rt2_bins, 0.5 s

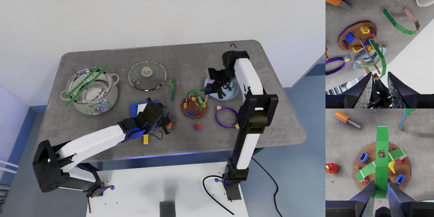R 387 -234 150, 1 50 -86, 100 -3 -1, 13. L 275 -33 195, 65 -50 -58, 76 41 50, 20. Camera -118 -3 891, 50 -2 -87, -7 -100 -2

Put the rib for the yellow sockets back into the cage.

0 127 128 119 128 128 128 255 128 128 128 128 128 128 198
